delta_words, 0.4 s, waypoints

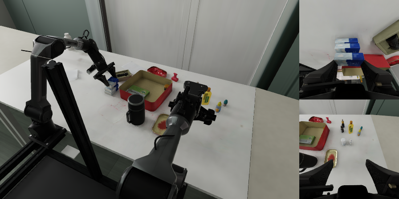R 166 508 489, 28 76 58, 90 0 -43, 97. L -221 629 861, 44 87 -23, 48 -1 88, 65. Camera 703, 0 67 74, 100 0 0

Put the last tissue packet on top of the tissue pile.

R right 0 ccw 1 close 1 L left 1 down 14 near 3 tipnear 1 open 29
